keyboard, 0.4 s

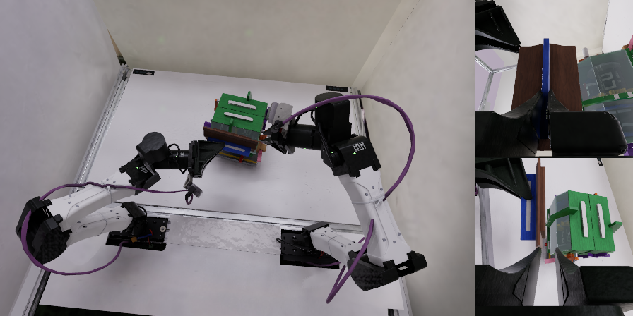R 86 569 366, -84 39 37, 27 -27 92, 19. L -37 635 368, 100 4 2, -4 97 24, 8. Camera 922, 2 88 47, 100 -2 0

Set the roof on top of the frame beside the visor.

R> d11 r4 s2 k1 e2 j3 L> d2 r7 w6 k4 e1 j1 x8
